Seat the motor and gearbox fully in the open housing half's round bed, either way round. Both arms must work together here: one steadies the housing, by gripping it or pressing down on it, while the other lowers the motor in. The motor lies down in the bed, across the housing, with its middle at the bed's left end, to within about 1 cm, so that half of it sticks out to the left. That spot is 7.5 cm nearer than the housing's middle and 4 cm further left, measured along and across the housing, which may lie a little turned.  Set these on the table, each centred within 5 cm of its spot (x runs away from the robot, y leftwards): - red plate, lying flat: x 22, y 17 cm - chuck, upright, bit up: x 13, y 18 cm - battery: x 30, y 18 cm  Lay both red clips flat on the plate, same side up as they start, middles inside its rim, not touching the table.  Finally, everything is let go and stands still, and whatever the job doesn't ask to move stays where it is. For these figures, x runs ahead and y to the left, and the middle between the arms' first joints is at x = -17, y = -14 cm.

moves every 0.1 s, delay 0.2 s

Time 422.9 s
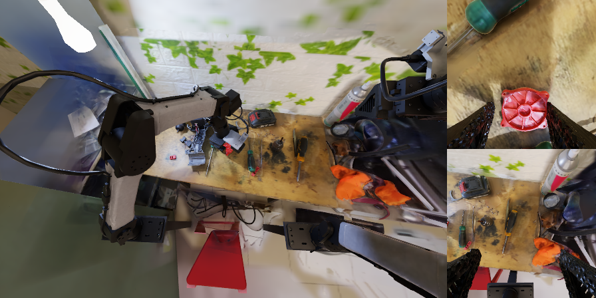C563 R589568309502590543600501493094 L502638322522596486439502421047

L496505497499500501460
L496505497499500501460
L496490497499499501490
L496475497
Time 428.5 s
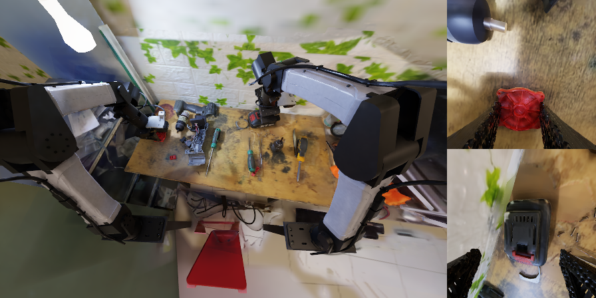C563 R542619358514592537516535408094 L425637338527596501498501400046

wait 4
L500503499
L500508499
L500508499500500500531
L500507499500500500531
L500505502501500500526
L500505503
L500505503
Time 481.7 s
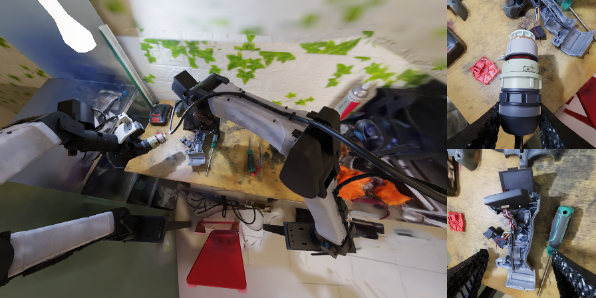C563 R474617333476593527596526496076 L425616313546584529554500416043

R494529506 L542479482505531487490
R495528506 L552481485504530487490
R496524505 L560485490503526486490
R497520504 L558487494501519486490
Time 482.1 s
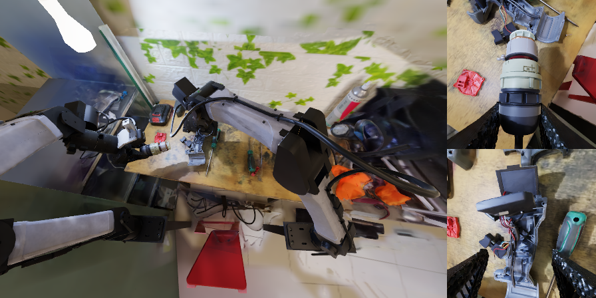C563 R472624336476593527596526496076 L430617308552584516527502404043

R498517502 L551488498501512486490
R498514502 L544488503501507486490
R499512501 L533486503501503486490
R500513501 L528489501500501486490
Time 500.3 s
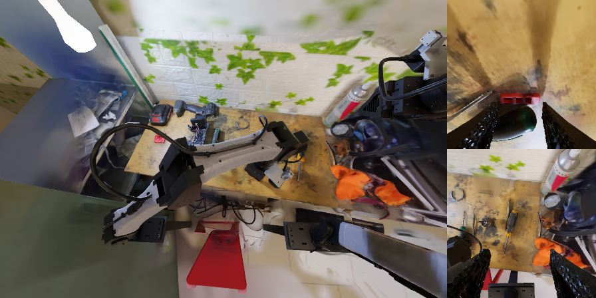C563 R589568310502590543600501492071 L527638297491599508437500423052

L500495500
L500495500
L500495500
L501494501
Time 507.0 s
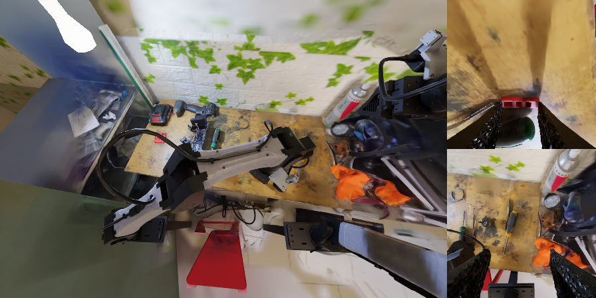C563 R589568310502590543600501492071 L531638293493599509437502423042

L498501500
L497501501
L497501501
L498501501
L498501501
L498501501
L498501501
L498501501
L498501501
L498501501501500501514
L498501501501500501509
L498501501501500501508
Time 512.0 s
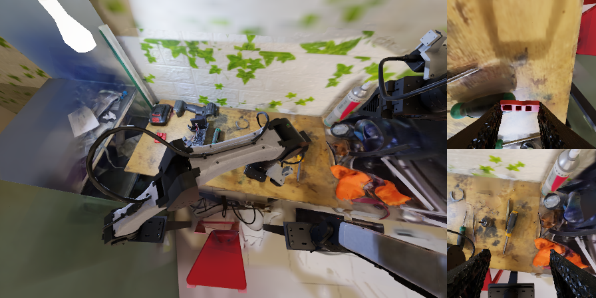C563 R589568310502590543600501492071 L518630294481598502464495407043

L474469523505472487490
L477474525506472486490
L478476526506472486490
L477476527507472486490
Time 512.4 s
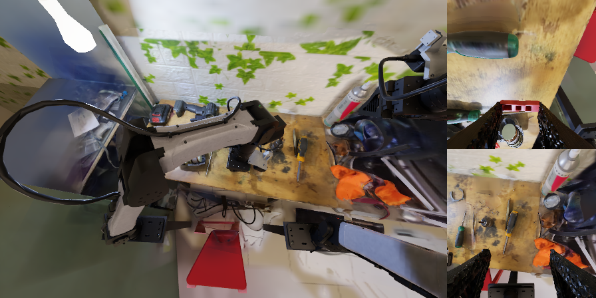C563 R589568310502590543600501492071 L503626298480598498491496400043

L477475528507472486490
L477475528508472486490
L476476528508472487490
L475477528508473488490
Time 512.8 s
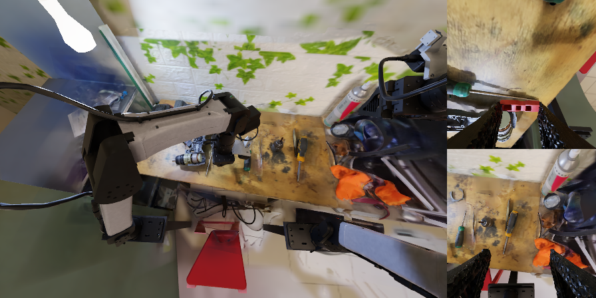C563 R589568310502590543600501492071 L490626304483598495519498402043

L475477528509473488490
L474478528509473488490
L473478528509473489490
L473478529510473489490
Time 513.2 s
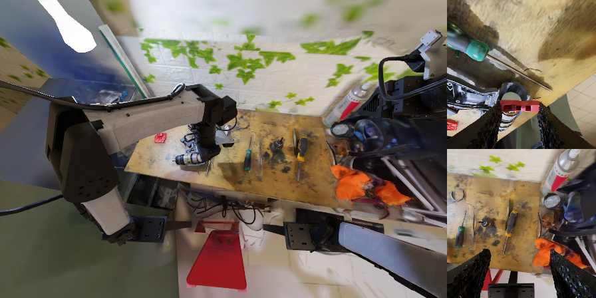C563 R589568310502590543600501492071 L477625309486599492546500411043

L473478530510473490490
L472479529511474491490
L471479530511474491490
L470479530511474492490
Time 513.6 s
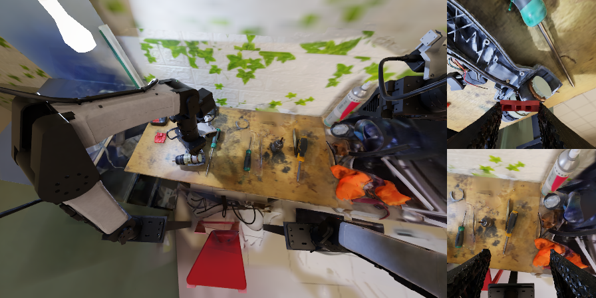C563 R589568310502590543600501492071 L465625315489599491568501427043

L469479531511473492490
L469479531512473493490
L468480530512474493490
L467480530512474494490
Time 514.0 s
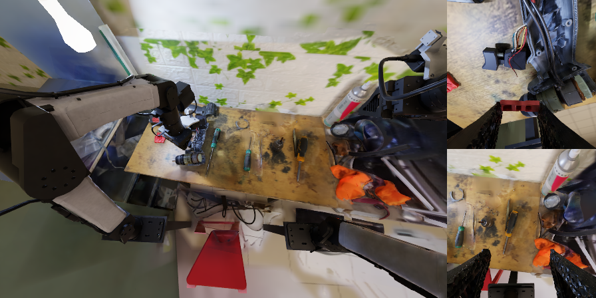C563 R589568310502590543600501492071 L452625320492599491586502448043

L467481531513474494490
L466482531513474495490
L466485531513474496490
L466487532513474496490
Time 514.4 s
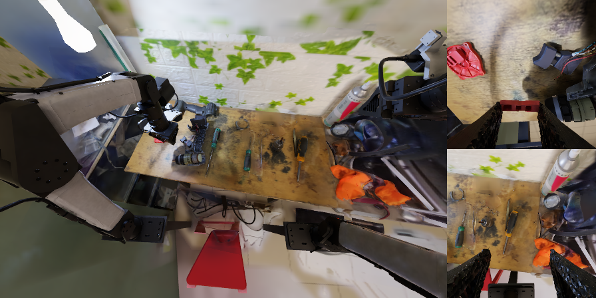C563 R589568310502590543600501492071 L439625325494599491596503473043

L478486527512482497490
L481492526512483497490
L484497525511484498490
L483501524510484498490
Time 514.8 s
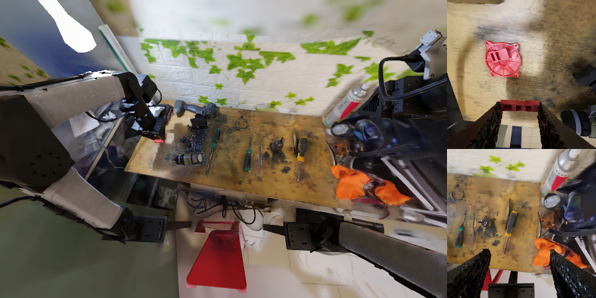C563 R589568310502590543600501492071 L429626330496600494600504495043

L485499523509487498490
L490502521509490499490
L495504518508493499490
L497505517508494499490
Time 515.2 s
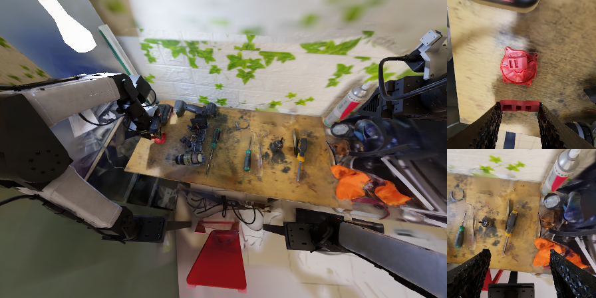C563 R589568310502590543600501492071 L425628332496600496600504508043

L497503518508494499490
L496502519508494499490
L496501519508495499490
L495501519508495499490
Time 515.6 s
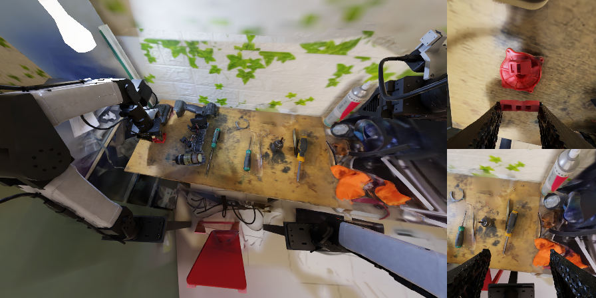C563 R589568310502590543600501492071 L425632331497600496599504512043

L495500518508495499490
L495497518508496499490
L496495518508497499490
L496493518508498499490
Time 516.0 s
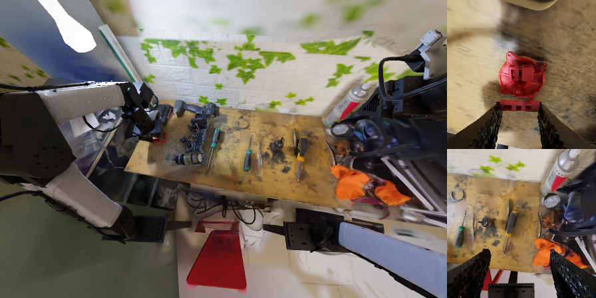C563 R589568310502590543600501492071 L425634332497600496599504515043

L496493517507498499490
L496493516507498499490
L496493516507498499490
L497493515506498499490
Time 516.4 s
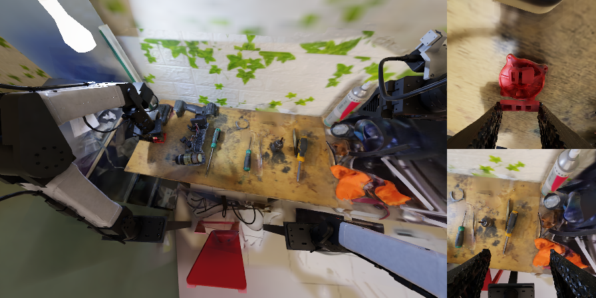C563 R589568310502590543600501492071 L425635332497600497599504516043

L499493512505499499490
L501493509504500500490
L502493508504500500490
L501493507503500500490
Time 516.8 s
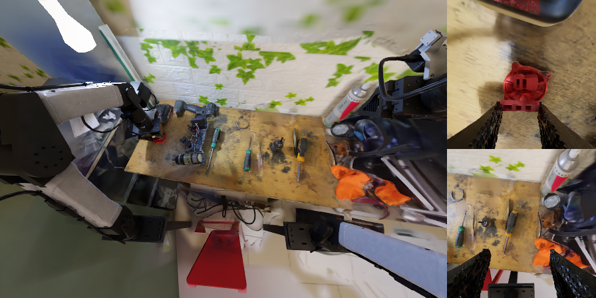C563 R589568310502590543600501492071 L423635334497600500598503517043

L501494505
L501495503
L501497500
hold
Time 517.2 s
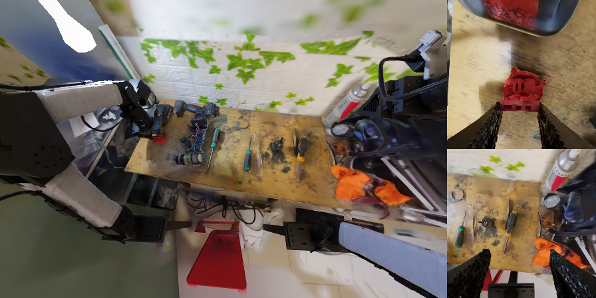C563 R589568310502590543600501492071 L424633336497600502598503518043

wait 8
L500502499
L501505499
L501508498
L500511498
L500514497
L499515496
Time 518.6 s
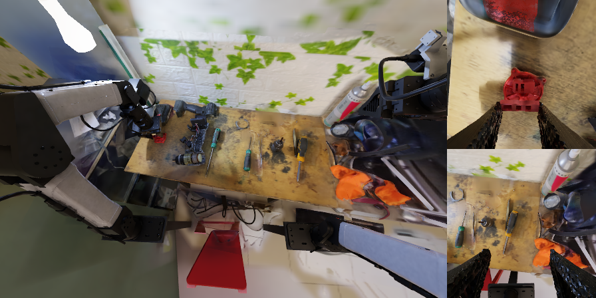C563 R589568310502590543600501492071 L424633336497600503598502518043

L499514495
L499512495
L500512495
L500512494
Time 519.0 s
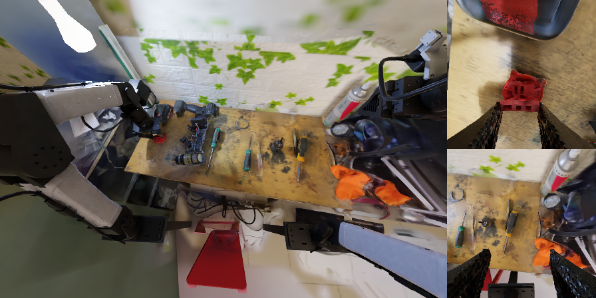C563 R589568310502590543600501492071 L424634337497600504598502518043

L500512494
L499510495
L499507497
L500506499
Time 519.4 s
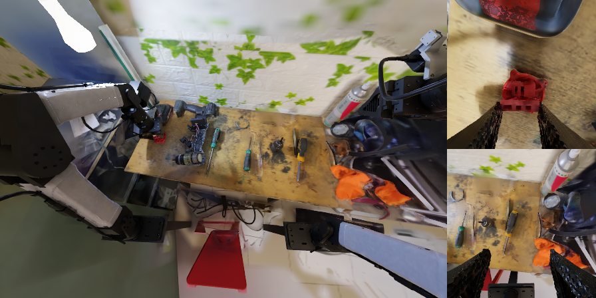C563 R589568310502590543600501492071 L424635336497600503598502518043

L500506498
L500505498
L499505498
L499504498
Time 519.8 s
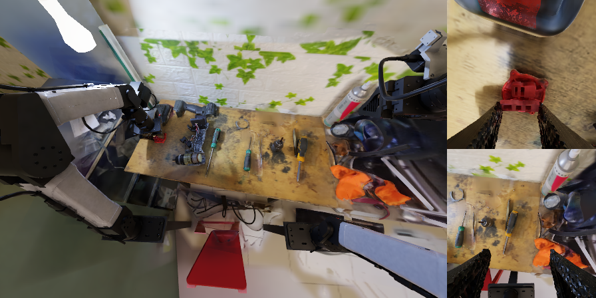C563 R589568310502590543600501492071 L424636336497600503598502518043

L500502499
hold
hold
hold
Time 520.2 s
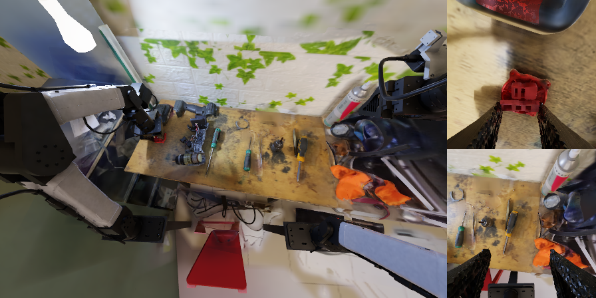C563 R589568310502590543600501492071 L424637336497600502598502518043

L500500500500500500524
L500500500500500500524
L500500500500500500522
hold
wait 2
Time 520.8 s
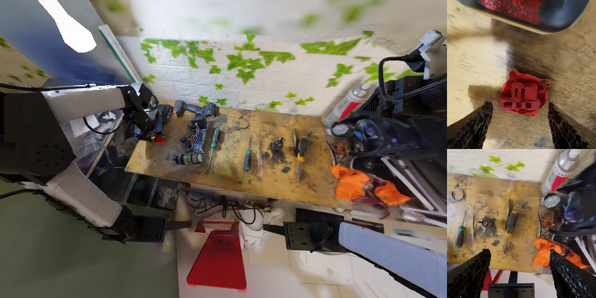C563 R589568310502590543600501492071 L424637336497600502598502518066

hold
L500484500
L500468500
L515455499505504500500
L530444496509507501500
L543449491510509501500
L546458490511509501500
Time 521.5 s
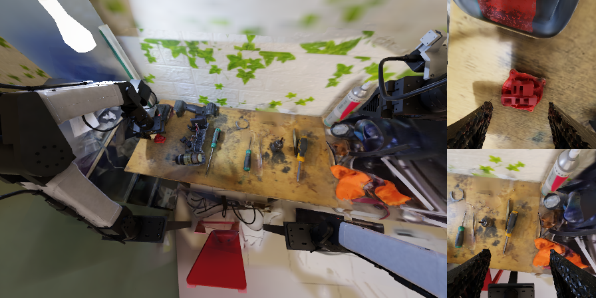C563 R589568310502590543600501492071 L427631336497600504599502516066

L541470490509507501500
L537480489509505501500
L537485489509504501500
L539486491511504501500
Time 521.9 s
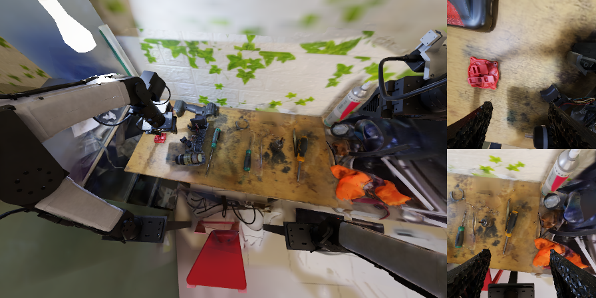C563 R589568310502590543600501492071 L443623333499599512600501504066

L541484497513504500500
L542483500515504499500
L541482501515504499500
L542483501515504498500
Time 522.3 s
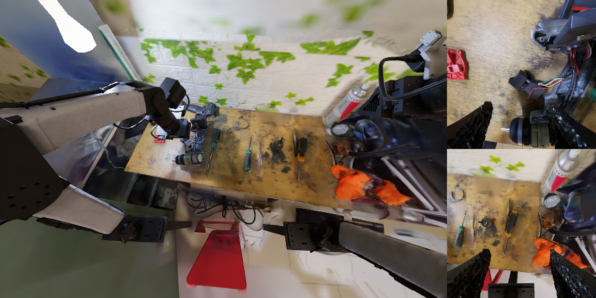C563 R589568310502590543600501492071 L457624328498599516600503496066

L542482501516504497500
L542483502515504497500
L543484502515504497500
L544486502515504497500
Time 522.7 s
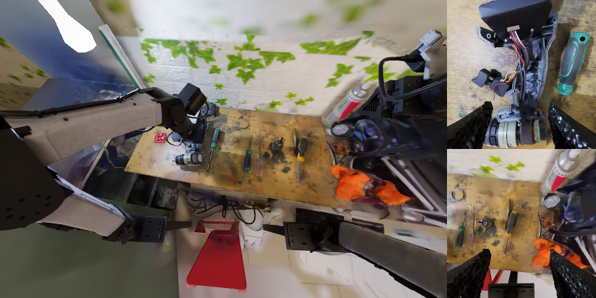C563 R589568310502590543600501492071 L471623325500597525599503488066

L545487504514504496500
L547488505514504496500
L549488507514504496500
L551484508515505495500
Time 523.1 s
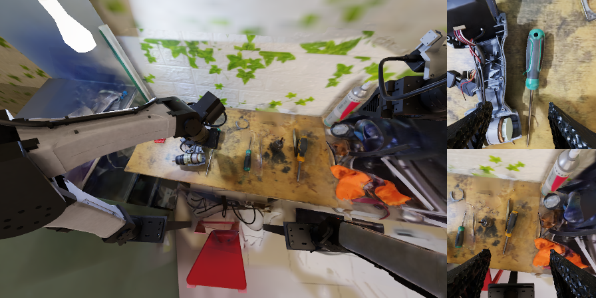C563 R589568310502590543600501492071 L484624321503594533598504481066

L553482508515505494500
L553482508515505493500
L553482508515505493500
L554483507514505493500
